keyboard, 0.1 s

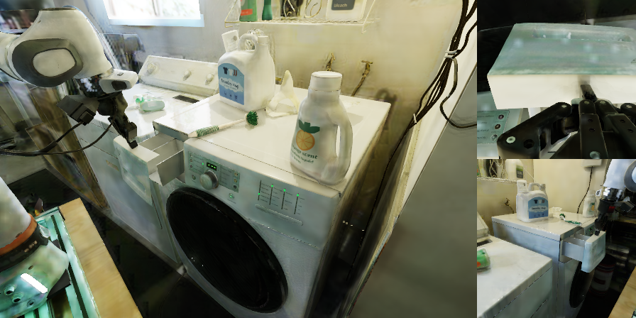R -328 337 598, 10 99 11, -74 1 67, 0. Camera 352, -2 56 83, 100 3 0

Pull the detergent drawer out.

-
